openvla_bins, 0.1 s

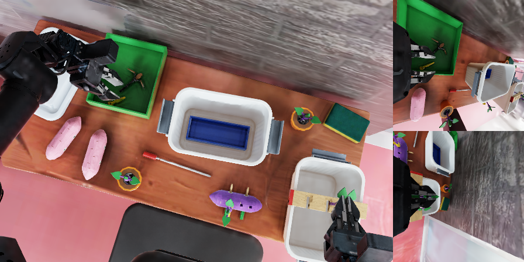R 306 154 802, 16 -73 66, 98 19 -3, 6. L -213 -108 1004, 50 38 78, -14 92 -36, 36. Camera 1049, 0 -17 -99

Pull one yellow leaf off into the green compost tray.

128 128 128 128 128 128 0 128 126 117 128 128 128 89
